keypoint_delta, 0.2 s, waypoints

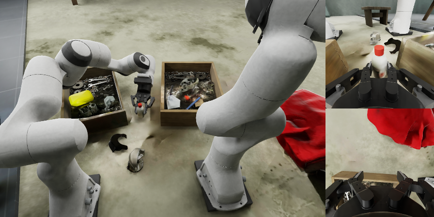R 464 472 803, 0 100 0, 6 0 -100, 85. L -117 737 718, -11 40 -91, -99 0 12, 33. Camera 794, 0 71 71, 100 0 0

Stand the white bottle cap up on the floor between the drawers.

R500500500 L500514502532499496467499504
